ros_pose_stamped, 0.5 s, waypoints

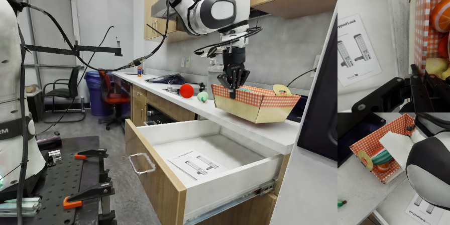R 673 7 300, 19 -1 -98, 98 0 19, 6. Camera 213 -466 396, 38 88 -28, 93 -38 6
pose: {position: {x: 0.6728, y: 0.0073, z: 0.3000}, orientation: {x: 0.705, y: 0.703, z: 0.063, w: 0.070}}
gripper: {position: 0.0059}

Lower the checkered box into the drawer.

pose: {position: {x: 0.4549, y: -0.0053, z: 0.2921}, orientation: {x: 0.686, y: 0.720, z: 0.071, w: 0.070}}
gripper: {position: 0.0000}
